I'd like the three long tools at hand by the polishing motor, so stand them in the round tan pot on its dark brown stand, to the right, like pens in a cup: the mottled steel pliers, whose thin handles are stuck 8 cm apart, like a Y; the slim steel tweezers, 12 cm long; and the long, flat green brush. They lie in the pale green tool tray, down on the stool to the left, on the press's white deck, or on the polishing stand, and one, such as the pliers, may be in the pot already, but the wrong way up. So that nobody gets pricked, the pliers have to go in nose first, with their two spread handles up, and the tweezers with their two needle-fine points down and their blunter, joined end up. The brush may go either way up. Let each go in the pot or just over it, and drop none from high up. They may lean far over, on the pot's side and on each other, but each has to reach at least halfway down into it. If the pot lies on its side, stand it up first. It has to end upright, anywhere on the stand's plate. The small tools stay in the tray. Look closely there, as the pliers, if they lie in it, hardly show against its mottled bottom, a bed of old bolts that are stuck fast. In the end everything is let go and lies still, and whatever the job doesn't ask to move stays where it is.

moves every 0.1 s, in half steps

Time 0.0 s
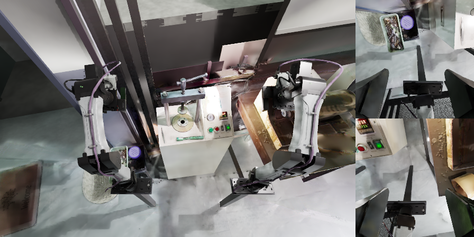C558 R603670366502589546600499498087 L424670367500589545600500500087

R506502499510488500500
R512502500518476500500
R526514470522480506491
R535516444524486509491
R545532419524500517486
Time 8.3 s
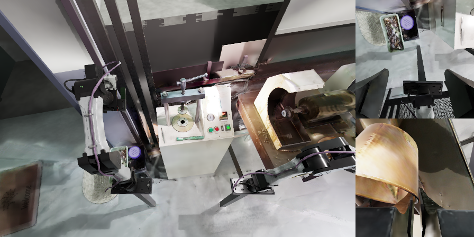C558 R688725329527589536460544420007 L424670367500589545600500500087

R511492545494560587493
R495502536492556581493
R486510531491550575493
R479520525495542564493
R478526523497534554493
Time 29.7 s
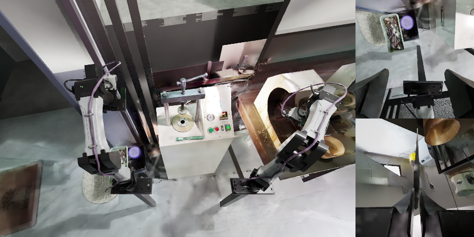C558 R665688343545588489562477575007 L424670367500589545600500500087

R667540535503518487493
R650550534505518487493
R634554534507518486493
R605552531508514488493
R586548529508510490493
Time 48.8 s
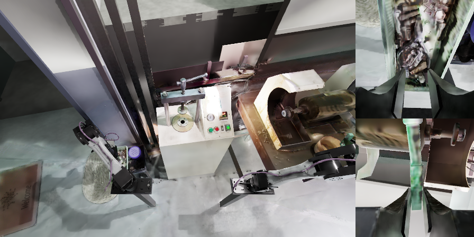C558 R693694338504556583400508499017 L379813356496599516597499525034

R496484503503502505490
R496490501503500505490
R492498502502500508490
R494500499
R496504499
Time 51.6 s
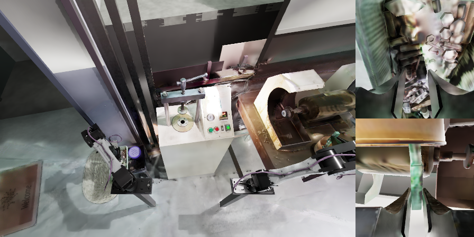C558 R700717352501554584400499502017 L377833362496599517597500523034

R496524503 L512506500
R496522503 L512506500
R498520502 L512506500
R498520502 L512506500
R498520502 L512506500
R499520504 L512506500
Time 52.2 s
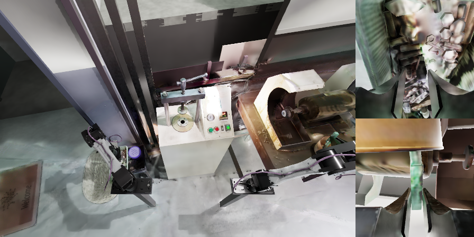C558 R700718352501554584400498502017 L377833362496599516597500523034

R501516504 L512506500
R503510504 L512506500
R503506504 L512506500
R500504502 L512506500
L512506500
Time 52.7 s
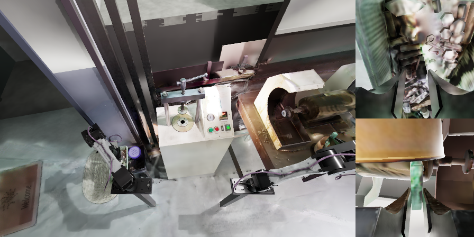C558 R700720352502555583400500502017 L377833362496599516597500523034

L512506500
L512506500
L512506500
L513502501
L515498503498496498500
L515500503
L515504503500500498500
R498500500500500500524 L513504503500500498466
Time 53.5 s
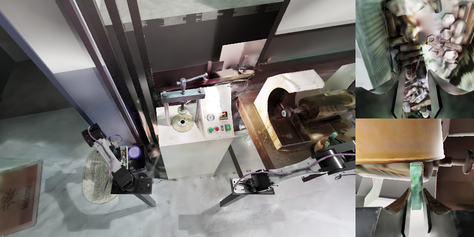C558 R700720352502556583400500502018 L377833362495599515597501523025

R500500500500500500524 L513504503502500498466
R500498500500500500520 L510504500500500498485
L508504498500498498485
L508504500500498498486
L508504500
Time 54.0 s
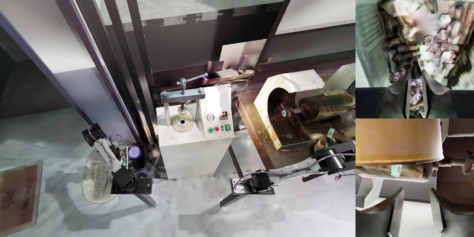C558 R700720352502556583400500502040 L377833363496599515597501523015

L508504500
R489484488503496504500 L511486496499500496490
R478470474502494508500 L514470491497500495490
R475432446502494510500 L514440491497500495490
R476394425504494509500 L513408493497500495490
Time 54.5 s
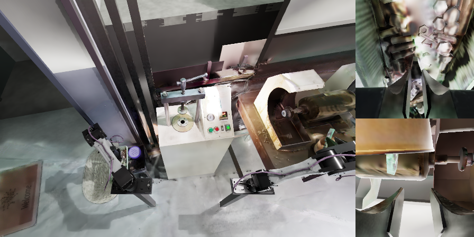C558 R698717349498556583400497500040 L381832360498599514597499524015

R485380419505498505500 L496392511
R483382430505498503500 L487390515
R485410456504498501500 L481414518503500504490
R495426475503500495500 L486434513503500504490
R492450489 L491454506
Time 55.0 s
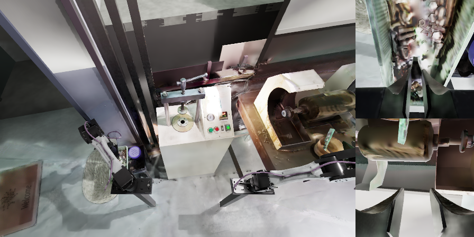C558 R701703338502557582400499503040 L379820362496599516597500524016

R490462492 L495462503
R489466494 L491464506
R489466494 L489464508
R491466494 L489462508
R491466494 L489462508
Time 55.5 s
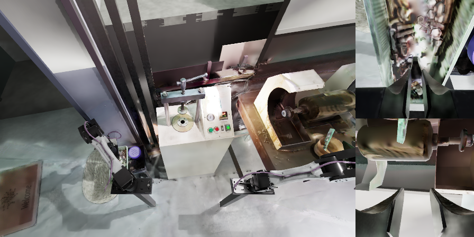C558 R701702338501557582400498502040 L380818362497599515597499524016

R491466496 L488466511
R493472497 L490478510
R495476497 L496490503
R498478498 L503500495
R500486500 L505502493
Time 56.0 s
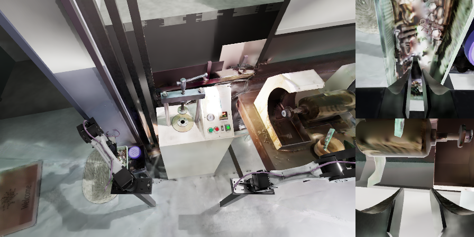C558 R700699337501556583400499502040 L378815363496599516597500524016

R502494500
hold
hold
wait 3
R484512499487492495500 L505486493496492499490
R465524497475486489500 L511474483491484498490
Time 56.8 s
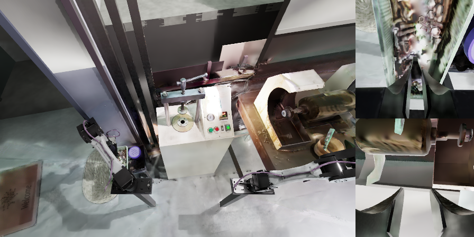C558 R699698337501556583400501501040 L379814362497599515597499525016

R423532502458476486500 L523448475489466494490
R386538503444468485500 L533428473486450493490
R351544512434456485500 L550412467486434491490
R332550517428448486500 L566408462483422489490
R323558512428444488500 L581408457482416483490
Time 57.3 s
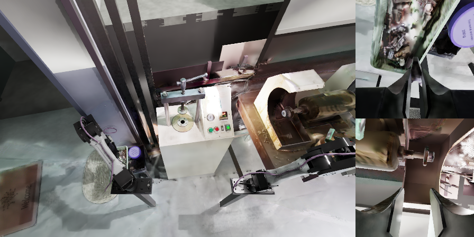C558 R675699341493578562403511476040 L387799357498600508584497554016

R321560504431444490500 L589410457481414479490
R327560495432442490500 L593412456481416477490
R330556488432442490500 L597410457481418477490
R335554481434442487500 L602408458480422473490
R338550476435442483500 L604406458482424471490
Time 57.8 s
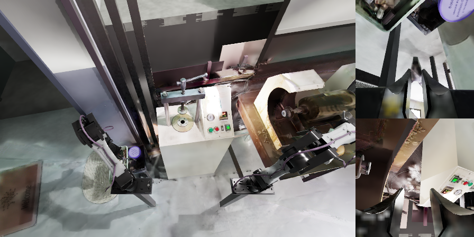C558 R639704348484594529423506437040 L402780349505600501549496587016

R341546470440440478506 L607406464483430467490
R346542467443436471506 L609404465484434462490
R354536465450434465506 L614402470483442459490
R360532466457432460500 L617400474482446455490
R366526477472432455500 L622402479480452453490
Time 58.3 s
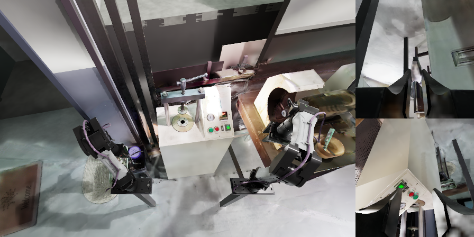C558 R602706348494600502469501405047 L418761346520598502516495599016

R369522488487432449500 L625402482477454450490
R368516495505434454505 L628404486473458448490
R367514499518434458505 L629404490467462448490
R365510508532440467505 L629406494459466451490
R357508521544442477500 L625406501456470454490
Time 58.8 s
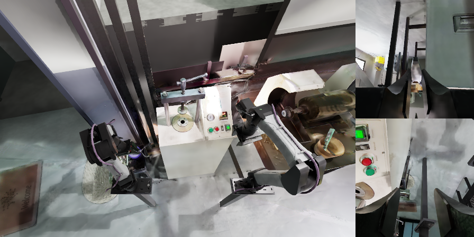C558 R566706344508599511530508405053 L439746345540591495498507600016

R347502532555450491500 L620408510451472461490
R339496540560454502500 L619410512444474465490
R329492542560462514500 L624418505437478472490
R319488544560466522500 L625428501428480480490
R311482543559468531500 L616448490428486486490
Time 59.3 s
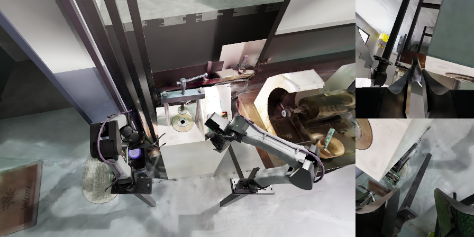C558 R533705340492593536564533431053 L461733348550583475497531595016

R305474543559470537500 L605460486433488493490
R312474541553476540500 L585470484442490498490
R320474537547480541500 L572474483449492500490
R341490539538484537500 L551484489463496499490
R355504540531488532500 L537490492475500497490
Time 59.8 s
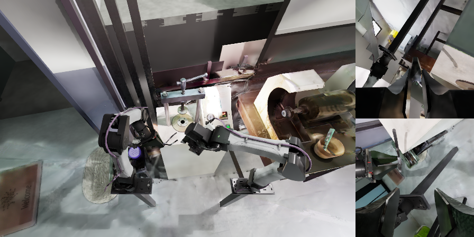C558 R504705339466581547568556452053 L474730347547577457498550587016

R390524549525494523500 L523492495481498496490
R415538552520498516500 L517490494483496495490
R439536551517500513500 L513490495483494495490
R455540548514502507500 L513490495483496495490
R474540542511506504500 L513490493485496495490
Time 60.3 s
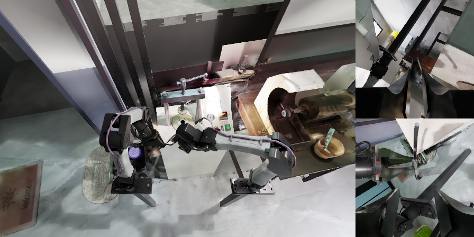C558 R493711344460577549566562458053 L475731348547577456498551586016

R489544537508510498500 L513490493485496495490
R494536528508510498500 L513490493485496495490
R493530524508508500500 L509490494489496496490
R492526522508508500500 L505492497493498497490
R492524522508508500500 L502496498
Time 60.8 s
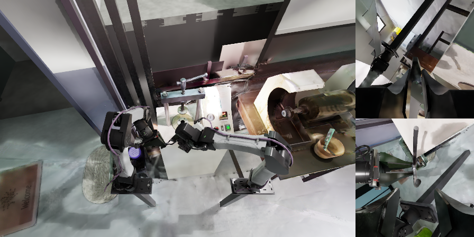C558 R492713346461578549566561457053 L477729347549573452498556583016

R492524522508508500500
R492524522508508500500
R494520520508508500500
R494506520509506502500
R493494516509506504500
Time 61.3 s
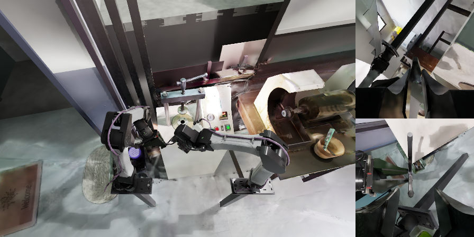C558 R492716347463577552567561457053 L477729347549572452498557582016

R494492511507504505500
R497496505
hold
hold
hold
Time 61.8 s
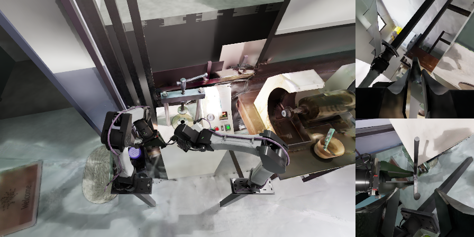C558 R492716349463575554565563457053 L477729347549572452498557582016

hold
hold
R502502498498500500460
R502502498498500500460
R502502498498498500462
R502500498498498500485
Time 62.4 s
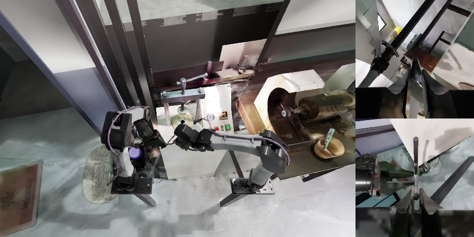C558 R491716349462575555564564457007 L477729347549572451498557582016

R501502496500498498493
R501502494500498498493
R501502496500498498493
L500500500500500500518
L500500500500500500518
R502502498 L500500500500500500516
hold
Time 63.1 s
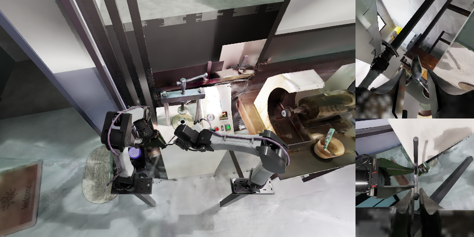C558 R492716349463575554564563456007 L477729347549572452498557582033

R498496498
R498496500
R498496500
R515504485497494496493 L487486495496504501500
R532512467494490493493 L476472491492508502500
R578516453482478481493 L459450509496508503500
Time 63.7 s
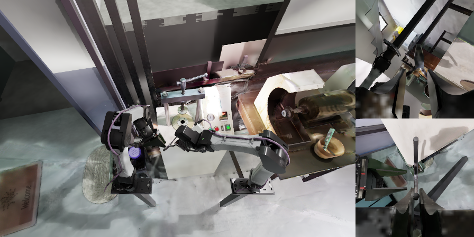C558 R495720346465578551569559457007 L476726347549572451499557582033

R617504445472468471493 L446438524498508502500
R644478454462458475493 L447458540529502502500
R659472461454452477493 L456482542555498501500
R668476463450456486493 L470496521562496502500
R664478456447460493493 L479498515566492501500
